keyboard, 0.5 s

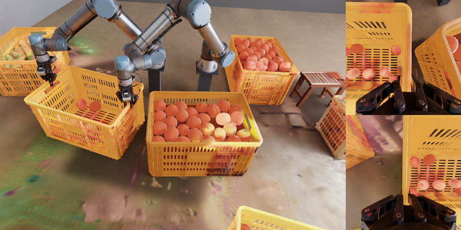R -785 898 1184, -3 99 -11, 94 -1 -33, 14. L -237 895 988, 0 100 1, 94 0 -34, 36. Camera 1199, 2 70 72, 100 -3 0

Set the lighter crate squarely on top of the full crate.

R> x14 L> d2 s1 x36
